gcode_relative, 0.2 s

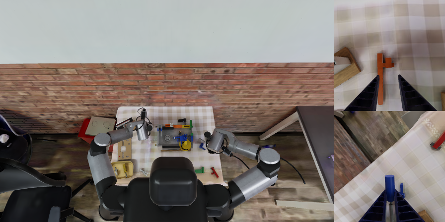R 321 -334 129, 6 -27 -96, -79 58 -21, 15. L 516 156 74, 50 2 -86, -1 -100 -3, 33. Camera 25 -4 1296, 45 0 -89, -1 -100 0

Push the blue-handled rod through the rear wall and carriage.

T1 G91 G1 X6.7 Y2.2 Z9.2 A-1.1 B-1.1 C5.7 S0.0
T2 G91 G1 X0.0 Y0.0 Z0.0 A0.0 B0.0 C0.0 S32.2
